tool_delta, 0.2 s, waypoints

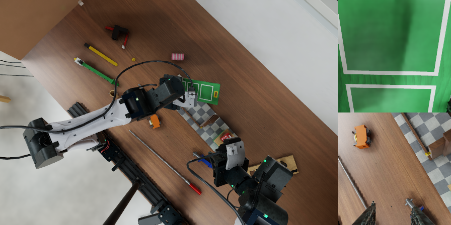R 140 643 -65, -36 80 47, 93 29 21, 27. L 34 728 167, 48 77 43, -3 50 -87, 74. Camera 911, -1 99 11, 100 1 0

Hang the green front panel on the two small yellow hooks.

R504498502502502499501 L526524479512515546459
